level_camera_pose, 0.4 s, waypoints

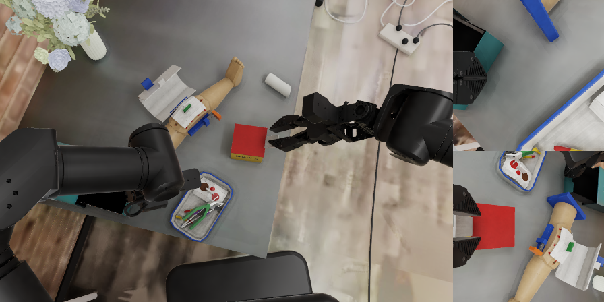R 129 778 280, -63 77 9, 14 0 99, 30. L -243 866 141, -45 88 12, 19 23 -95, 0. Camera 901, 0 96 29, 100 0 0
R532694320437577509514500599030 L439717285455588512519523405000

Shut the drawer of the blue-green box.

R532694320436577509514500599030 L433716287455589511520523405000
